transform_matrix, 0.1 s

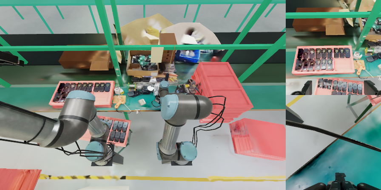R 479 -188 52, 0 0 -100, 63 77 0, 2. L 270 525 785, 49 0 -87, -1 -100 -1, 88. Camera -101 -16 1126, 53 0 -85, -1 -100 -1
right matrix: -0.775 0.632 -0.002 0.479 0.632 0.775 0.000 -0.188 0.002 -0.001 -1.000 0.052; gripper: 0.002
left matrix: 0.870 -0.010 0.493 0.270 -0.014 -1.000 0.004 0.525 0.493 -0.011 -0.870 0.785; gripper: 0.088

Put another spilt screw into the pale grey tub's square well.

right matrix: -0.854 0.521 -0.002 0.493 0.521 0.854 0.000 -0.254 0.002 -0.001 -1.000 0.057; gripper: 0.000
